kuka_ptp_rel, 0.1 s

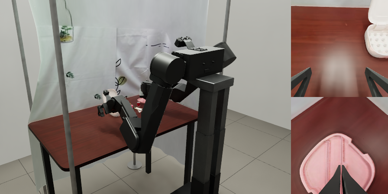R joints -44 -5 16 -44 -12 -59 49, 615 -204 18, 43 -40 -81, -69 -72 -1, 2. L joints 7 -18 -10 106 15 14 -60, 465 245 85, 76 0 -64, 0 -100 0, 96. Camera -768 982 699, 72 -61 -34, -65 -76 0

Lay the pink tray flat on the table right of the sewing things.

R: PTP_REL {A1 0.11, A2 0.02, A3 0.16, A4 -0.23, A5 0.05, A6 -0.13, A7 0.17}
R: GRIP(0.0)
L: GRIP(100.0)
